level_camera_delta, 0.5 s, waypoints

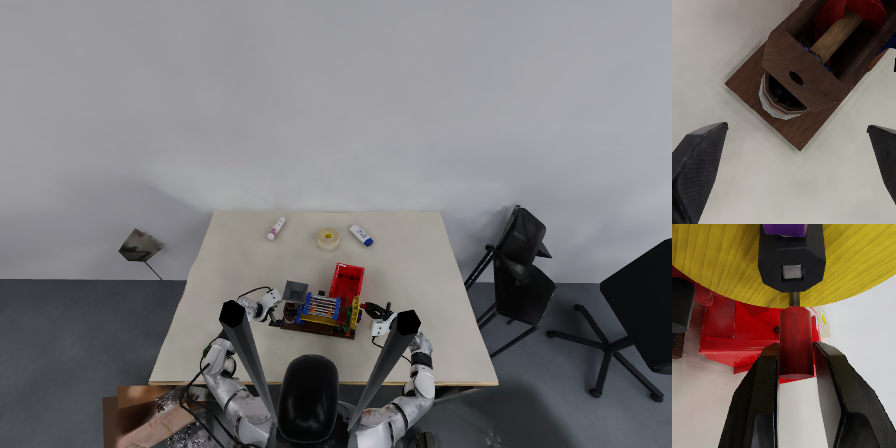R 123 937 418, -73 22 64, 17 -86 49, 16. L -199 981 408, 53 82 21, 53 -13 -84, 81. Camera 1061, 1 76 65, 100 -1 0

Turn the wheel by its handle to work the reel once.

R494514488500500499484 L500500500500500500501
